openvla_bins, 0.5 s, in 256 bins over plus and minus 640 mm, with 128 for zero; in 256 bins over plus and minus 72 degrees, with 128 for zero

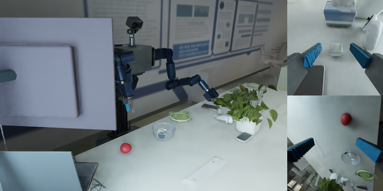R -80 85 1257, 24 97 6, -35 3 94, 92. L 654 86 1834, 58 80 -16, -59 28 -76, 62. Base. Camera 783, 0 -94 -34

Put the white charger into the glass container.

128 128 128 128 128 128 254 129 134 129 128 128 128 165 128 128 128
